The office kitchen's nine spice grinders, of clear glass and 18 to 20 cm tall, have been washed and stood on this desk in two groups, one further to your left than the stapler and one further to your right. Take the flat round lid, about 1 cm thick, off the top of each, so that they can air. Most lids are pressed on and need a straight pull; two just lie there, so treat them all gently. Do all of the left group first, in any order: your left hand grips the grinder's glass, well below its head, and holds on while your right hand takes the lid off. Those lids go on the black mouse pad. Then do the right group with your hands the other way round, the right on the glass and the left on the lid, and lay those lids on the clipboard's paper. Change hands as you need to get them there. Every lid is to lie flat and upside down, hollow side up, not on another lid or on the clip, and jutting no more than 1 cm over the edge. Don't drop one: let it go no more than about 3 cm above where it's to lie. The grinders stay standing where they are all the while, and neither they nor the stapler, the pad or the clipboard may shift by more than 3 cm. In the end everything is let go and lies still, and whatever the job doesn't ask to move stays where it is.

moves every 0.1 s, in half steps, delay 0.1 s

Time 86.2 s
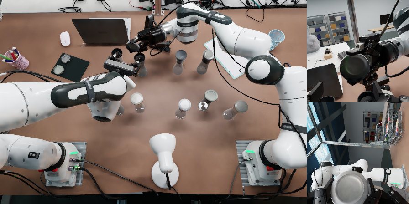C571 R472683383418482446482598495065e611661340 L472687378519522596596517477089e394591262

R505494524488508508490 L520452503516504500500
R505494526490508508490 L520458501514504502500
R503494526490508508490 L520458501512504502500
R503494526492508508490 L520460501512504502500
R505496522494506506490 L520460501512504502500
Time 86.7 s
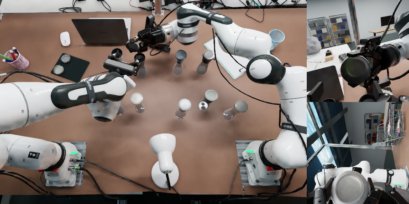C571 R472682384417479448481598491065e612661341 L472686378518520596596517478089e394591262

R504500514496504506490 L518462501512504502500
R502500508 L514468502510504502500
L506478502506504502500
L500486502
L494492500
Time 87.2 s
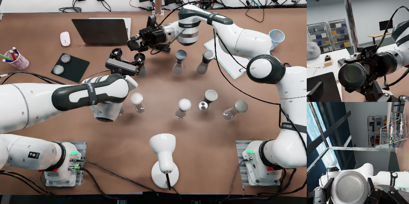C571 R473682386416476451479597488065e613662341 L475682378520515597596518477089e394591261

L494496500
L494500500
L494504498
L494506498
L496504498
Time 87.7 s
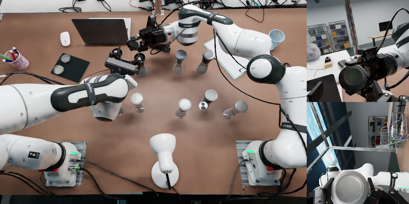C571 R473682386416475451478597489065e613662341 L475681379520515597596519477089e394591260

L496504498
hold
hold
hold
hold
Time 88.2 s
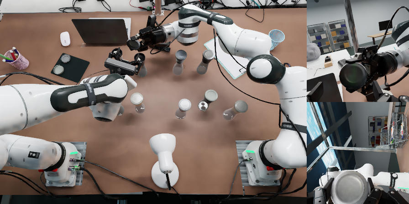C571 R473682386416475451478597489065e613662341 L474681379520515597595519477089e394591260

hold
hold
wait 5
L506502514
L511506528
L517510549
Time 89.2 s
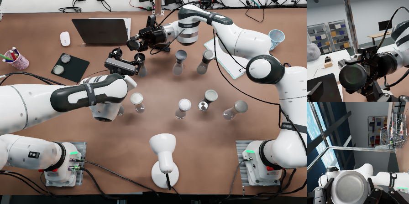C571 R473682386416476451478597489065e612662341 L474681379521515597595520476089e394591261

L524514569
L530522575
L532534575494496496500
L530538563494496498500
L526538551494496500500
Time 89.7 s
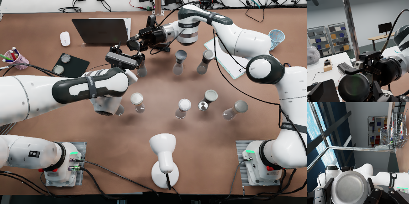C571 R473682386416476451478597489065e612662341 L476679386521513597595519477089e395592266

L521532537
L517526529
L515520522
L513518520
L513518520498498502460
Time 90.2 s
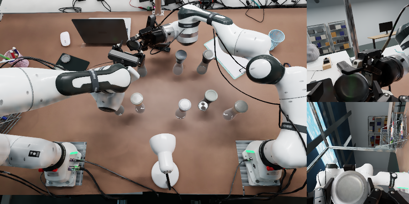C571 R473682386416476451478597489065e612662341 L477681389521514597596518477089e395592272

L513518520498498502460
L513520518496500502460
L510524514496500502460
R498500494 L500522514496498502460
R496498490 L498518510496498502460
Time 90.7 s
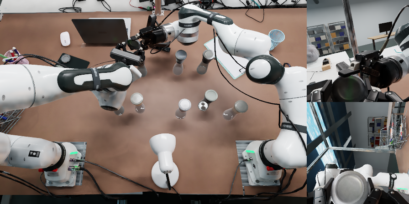C571 R473683387416476451478597490065e612663341 L479682390521514597596518477063e395593274

R496492488 L496514506498498502460
R494488486 L494510504
R494486484 L494508502
R494486484 L494506502
R494486484 L494508502
R494486484500496500525 L494508502
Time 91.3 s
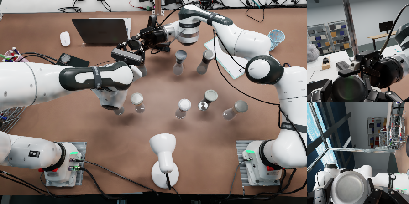C571 R473684388416476452478597489065e612664341 L479683391520514597596518477063e396593276

R494486484500496500525 L494508502
R494486484500496500525 L494508502
R494490488500498500519 L494506502
R500502502502502496506
R510508514 L502496492
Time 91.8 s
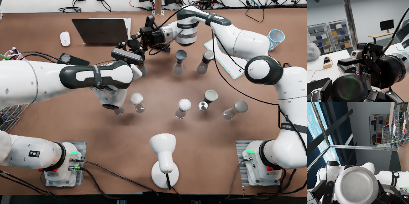C571 R471681384418474449477597488089e611663341 L478684393519515597596519478063e396593278

R512508516 L502494490
R512508516 L502496490
R510508512 L500496490
R506506506 L500498490
R502506500 L500498490
